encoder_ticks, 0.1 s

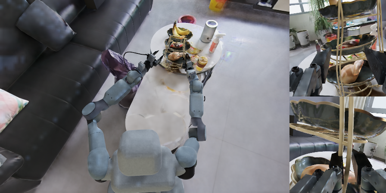R joints -19 62 23 57 15 3 -21, 841 -373 211, 97 19 15, 15 -96 25, 14. L joints -16 -73 43 -68 -66 9 -4, 771 -171 321, 72 -70 0, -69 -71 -14, 50. Camera -83 -26 1213, 48 -1 -87, -5 -100 -2
1833,2756,2307,2700,2217,2087,1812,14,1860,1214,2538,1273,1300,2151,2007,50

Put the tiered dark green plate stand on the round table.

1821,2752,2310,2704,2221,2089,1810,27,1860,1214,2538,1273,1300,2151,2007,50
